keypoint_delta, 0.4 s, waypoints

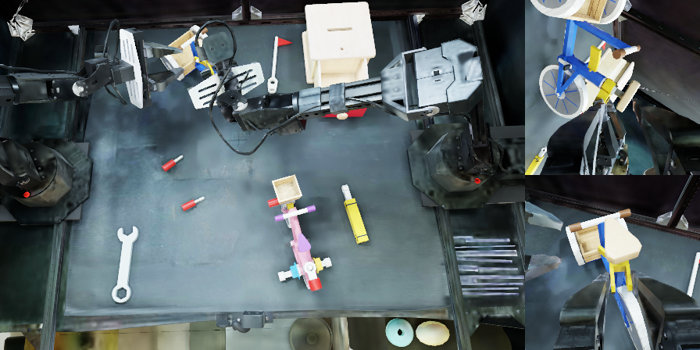R -110 772 490, -35 51 78, 92 1 40, 21. L -183 744 489, 70 45 55, 3 -79 61, 30. Camera 914, -1 95 30, 100 1 0

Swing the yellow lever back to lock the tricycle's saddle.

R500500500519500509480500492 L511573479476451533476466561
